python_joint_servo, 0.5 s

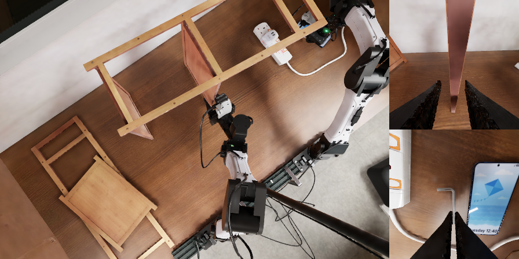R joints -38 136 116 -66 -6 -51, 390 -532 37, 12 4 -99, 23 -97 -1, 3. L joints -44 114 50 46 -36 -11, 424 -18 115, 96 -11 -26, -11 -99 1, 45. Camera 293 165 950, 8 -7 -99, -59 -80 1
right.servo_j([-0.667, 2.380, 2.025, -1.148, -0.100, -0.893])
right.gripper.move(0.003)
left.servo_j([-0.769, 1.994, 0.881, 0.798, -0.633, -0.194])
left.gripper.move(0.045)

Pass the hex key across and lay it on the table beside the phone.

right.servo_j([-0.672, 2.422, 2.024, -1.122, -0.092, -0.916])
right.gripper.move(0.000)
left.servo_j([-0.768, 1.999, 0.887, 0.799, -0.626, -0.193])
left.gripper.move(0.046)
